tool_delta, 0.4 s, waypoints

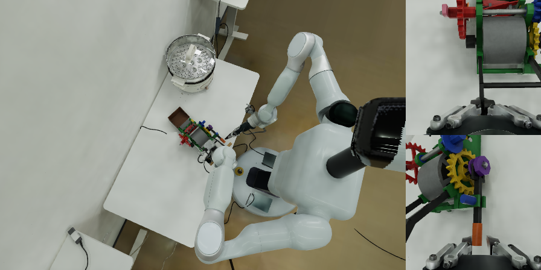R 144 1266 282, -67 68 -29, 50 70 50, 23. L 30 1197 168, -20 96 18, 72 2 70, 6. Camera 1336, 0 97 23, 100 0 0

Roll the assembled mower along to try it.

R500498523500499502509 L500500500500500500494
